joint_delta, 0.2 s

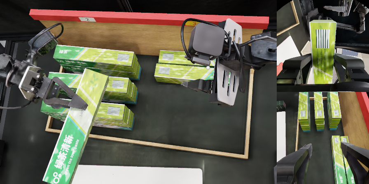R joints -54 -26 37 49 47 -74, 209 -177 261, 12 78 -62, 99 -12 4, 52. L joints 36 -6 27 -83 49 16, 127 23 297, -25 -92 -30, -14 -28 95, 33. Camera -17 -214 850, 29 22 -93, 6 -98 -21

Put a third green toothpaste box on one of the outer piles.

R473522504536526460501 L519548564258577709490
